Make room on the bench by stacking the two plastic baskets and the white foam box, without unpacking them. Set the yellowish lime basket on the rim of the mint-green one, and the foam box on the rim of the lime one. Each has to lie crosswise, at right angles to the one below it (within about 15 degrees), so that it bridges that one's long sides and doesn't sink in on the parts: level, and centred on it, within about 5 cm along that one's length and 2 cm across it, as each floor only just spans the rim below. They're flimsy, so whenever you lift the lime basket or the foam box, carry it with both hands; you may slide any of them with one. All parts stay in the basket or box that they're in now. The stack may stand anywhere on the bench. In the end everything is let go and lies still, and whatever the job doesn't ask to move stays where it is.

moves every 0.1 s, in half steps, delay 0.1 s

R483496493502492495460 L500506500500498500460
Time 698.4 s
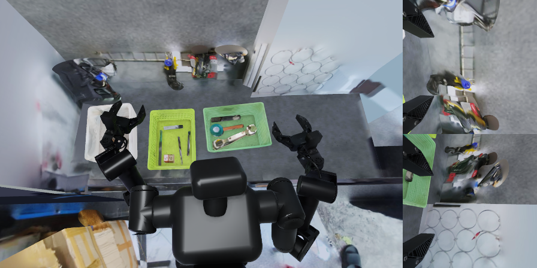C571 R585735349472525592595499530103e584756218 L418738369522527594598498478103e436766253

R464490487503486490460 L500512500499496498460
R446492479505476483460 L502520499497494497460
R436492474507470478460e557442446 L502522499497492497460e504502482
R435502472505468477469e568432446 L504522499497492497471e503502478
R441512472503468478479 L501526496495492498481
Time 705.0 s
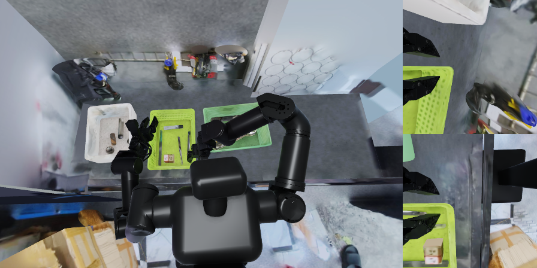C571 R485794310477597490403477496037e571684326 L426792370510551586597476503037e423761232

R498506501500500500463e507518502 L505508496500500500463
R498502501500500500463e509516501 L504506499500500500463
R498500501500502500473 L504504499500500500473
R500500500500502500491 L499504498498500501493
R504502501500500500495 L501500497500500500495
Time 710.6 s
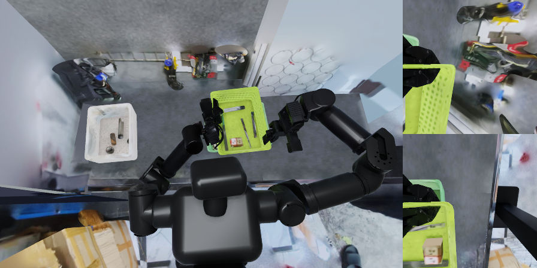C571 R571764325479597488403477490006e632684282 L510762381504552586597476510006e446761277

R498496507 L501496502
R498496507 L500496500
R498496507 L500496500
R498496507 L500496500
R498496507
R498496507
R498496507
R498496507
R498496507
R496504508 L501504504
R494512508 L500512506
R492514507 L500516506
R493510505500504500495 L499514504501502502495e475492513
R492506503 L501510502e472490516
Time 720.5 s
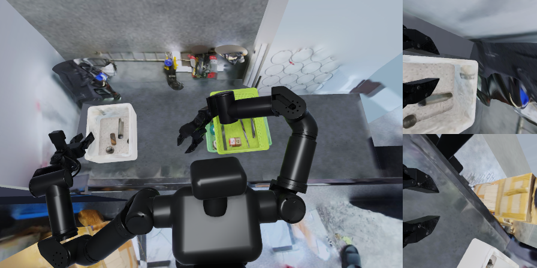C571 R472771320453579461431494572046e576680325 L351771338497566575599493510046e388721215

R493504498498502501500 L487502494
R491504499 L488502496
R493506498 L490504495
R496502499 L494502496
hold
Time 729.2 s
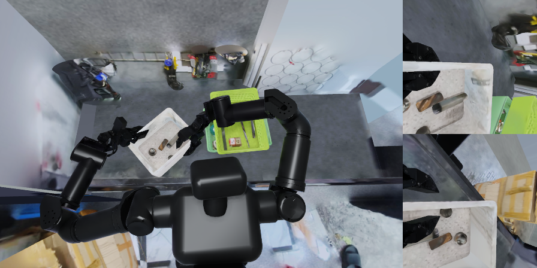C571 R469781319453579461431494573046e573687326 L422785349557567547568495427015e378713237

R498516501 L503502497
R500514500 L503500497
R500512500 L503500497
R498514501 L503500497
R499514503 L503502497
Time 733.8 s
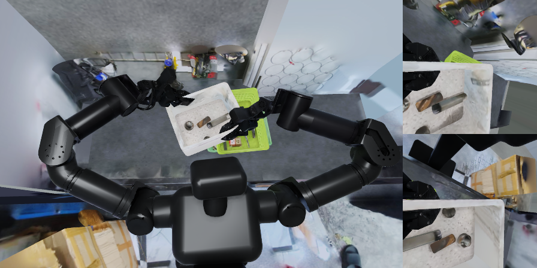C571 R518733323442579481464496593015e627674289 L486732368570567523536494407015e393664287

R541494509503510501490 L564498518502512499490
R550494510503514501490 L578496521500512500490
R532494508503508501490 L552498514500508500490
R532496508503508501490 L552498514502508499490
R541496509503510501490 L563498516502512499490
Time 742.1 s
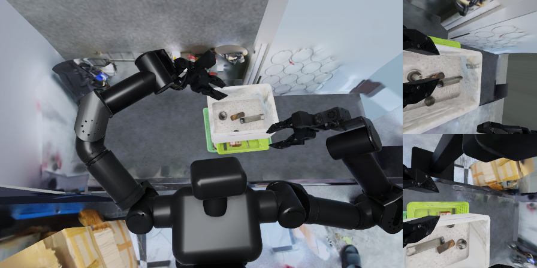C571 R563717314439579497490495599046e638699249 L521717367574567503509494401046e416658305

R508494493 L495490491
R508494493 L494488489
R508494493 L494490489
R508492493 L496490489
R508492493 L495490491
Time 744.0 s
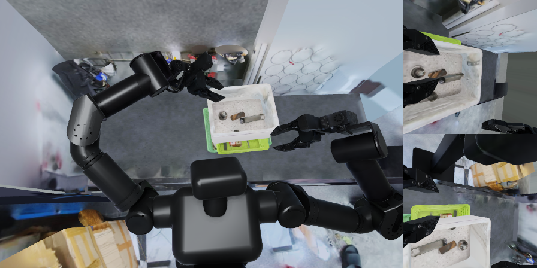C571 R565715311439579498490495599046e638700245 L518714364574567503509494401046e413657302

hold
hold
hold
hold
hold
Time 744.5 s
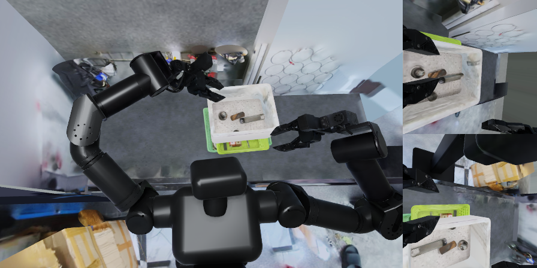C571 R565715311439579498490495599046e638700245 L518714364574567503509494401046e413657302

hold
hold
hold
hold
hold
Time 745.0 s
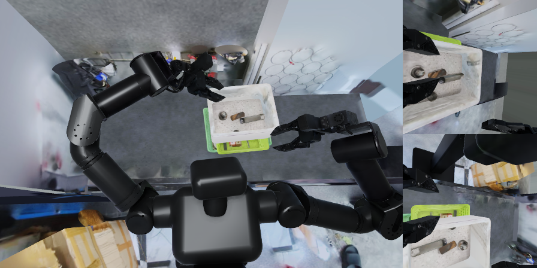C571 R565715311439579498490495599046e638700245 L518714364574567503509494401046e413657302

done
